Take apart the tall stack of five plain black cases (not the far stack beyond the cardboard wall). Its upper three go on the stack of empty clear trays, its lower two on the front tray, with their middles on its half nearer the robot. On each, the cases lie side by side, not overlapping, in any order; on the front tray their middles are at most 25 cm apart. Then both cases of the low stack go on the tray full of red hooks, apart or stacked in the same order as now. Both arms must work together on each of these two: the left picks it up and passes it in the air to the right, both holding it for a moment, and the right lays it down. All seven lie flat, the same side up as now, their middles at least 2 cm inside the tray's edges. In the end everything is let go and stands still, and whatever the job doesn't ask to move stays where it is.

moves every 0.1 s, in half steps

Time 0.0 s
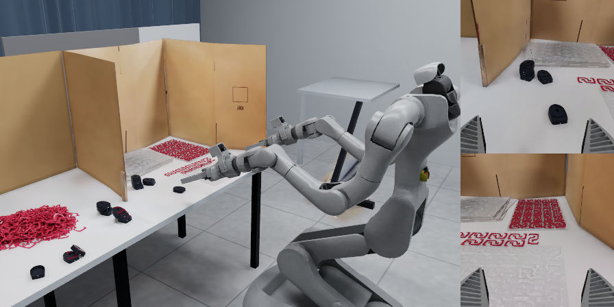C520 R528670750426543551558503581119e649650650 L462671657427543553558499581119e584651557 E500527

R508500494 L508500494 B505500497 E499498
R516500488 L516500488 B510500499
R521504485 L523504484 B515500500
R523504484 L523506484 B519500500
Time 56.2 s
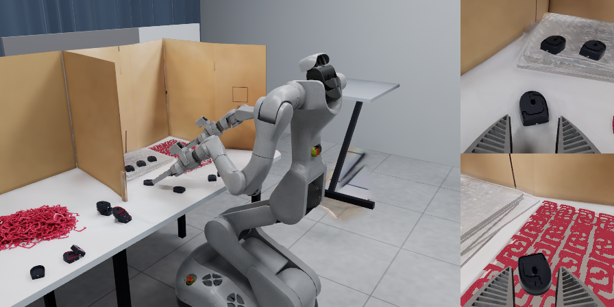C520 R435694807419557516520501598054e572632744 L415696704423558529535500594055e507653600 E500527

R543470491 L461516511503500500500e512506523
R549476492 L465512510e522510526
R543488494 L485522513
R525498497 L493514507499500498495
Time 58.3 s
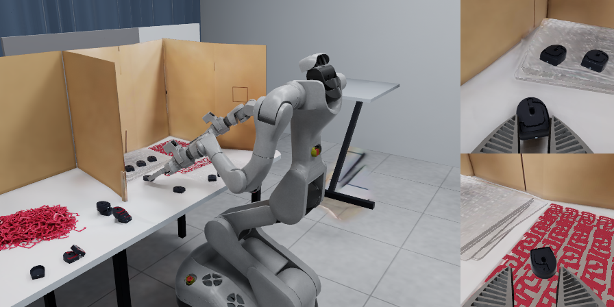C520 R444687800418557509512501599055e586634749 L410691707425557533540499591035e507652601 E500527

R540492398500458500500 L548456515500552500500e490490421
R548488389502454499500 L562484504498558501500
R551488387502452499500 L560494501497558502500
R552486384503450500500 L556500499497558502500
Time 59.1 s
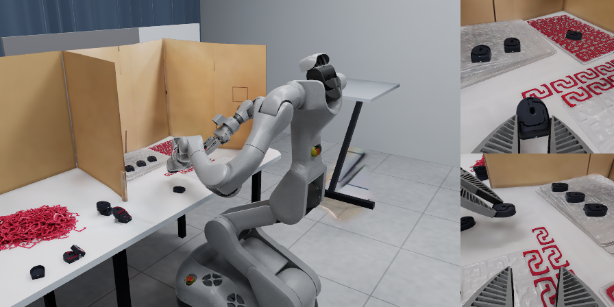C520 R464682751431557455447502585055e601629755 L437686713476557579595498531035e491630569 E500527

R545478384501450502500e486498501 L544490503498556504500
R538480399501456502500e482500498 L540486504501558504500
R528482413501464502500 L539482506501558504500
R517490446501478502500 L536480509501556504500
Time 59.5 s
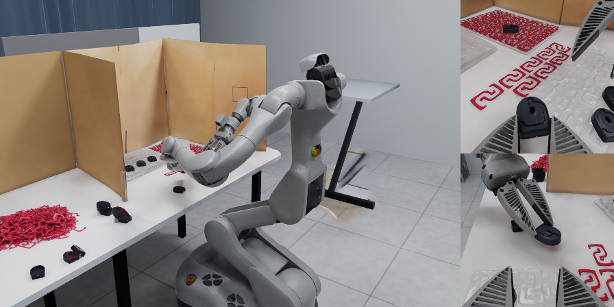C520 R471679732446557438426502567055e598629755 L450687714510558581599498489035e481618571 E500527

R507492473501488502500 L537476513502556503500
R506498484503492500500 L537474518505556504500
R506498484503492500500 L541472520505556504500
R505500489501494502500 L531474519504544502500
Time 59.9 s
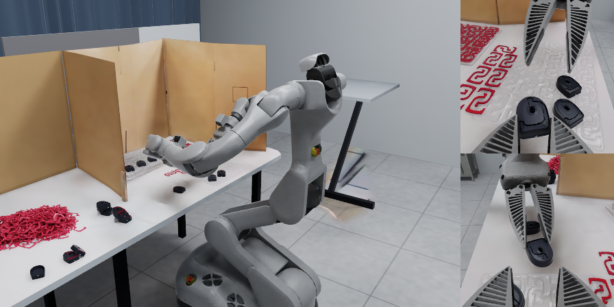C520 R472678729448557436423501563055e598629756 L461685715541557571587498451035e473615584 E500527

R502502496e500486510 L522476521504536502500
Re501482512 L513484515502522503500
R496494508 L504486512502510503500e482472523
R496494505 L504496505501506502500e483470514
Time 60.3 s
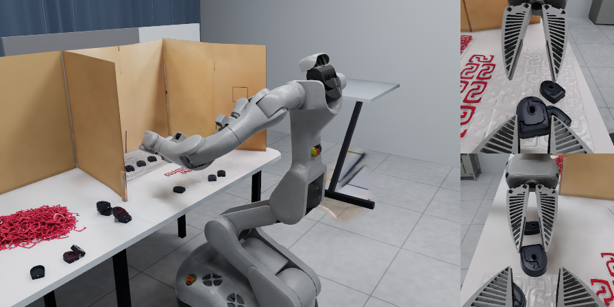C520 R473678728449557436422501563055e598627757 L465684716551557565579499439035e469613593 E500527

L491490504502504503500
L494490505
L500496503
hold
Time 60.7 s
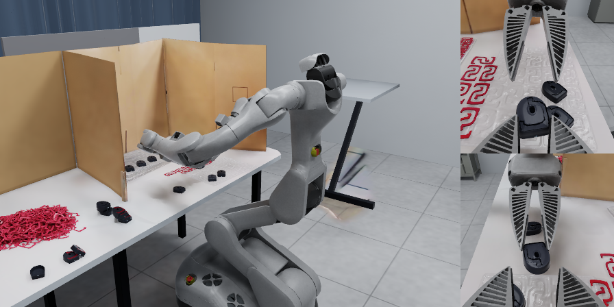C520 R473678728449557436422501563055e598627757 L464683717551557565579500438035e468611594 E500527

hold
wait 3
R492510489
R484518477
R475524472
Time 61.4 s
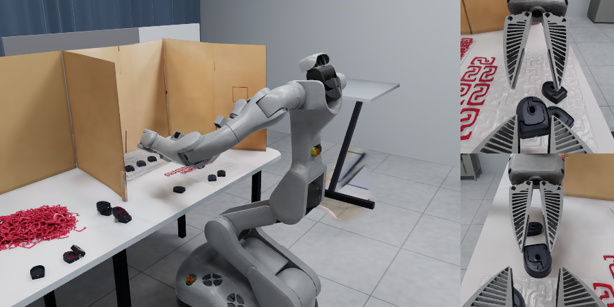C520 R471680726449557435422500562055e596628756 L464683717551557565578500438035e468611594 E500527

R475526472
R478522476
R482518478500500497500
R489512488500500497495
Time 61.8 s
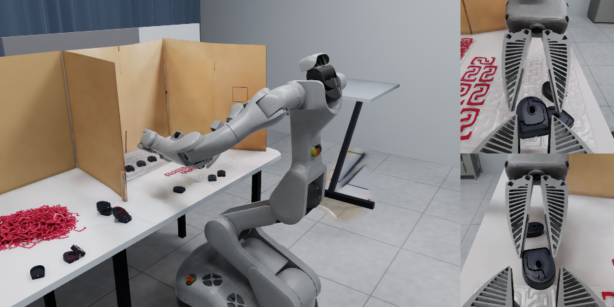C520 R467684721450557435421501562054e593630754 L464683717551557565578500438035e468611594 E500527

R493502497500500500495
R497502502500500500493
R498502501500500500493
R500500500500500500493
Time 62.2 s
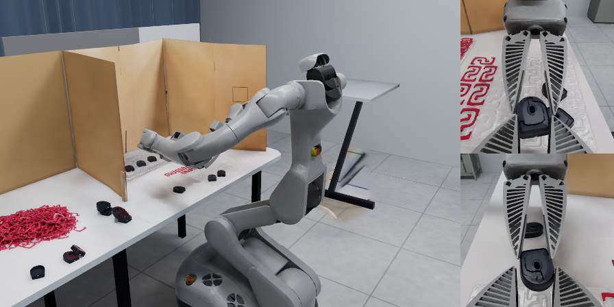C520 R467684721450557435422502562043e592630754 L464683717551557565578500438035e468611594 E500527

R500500500501500502493
R499500498501500502493
R499500498500500500493
R500500500500500500493
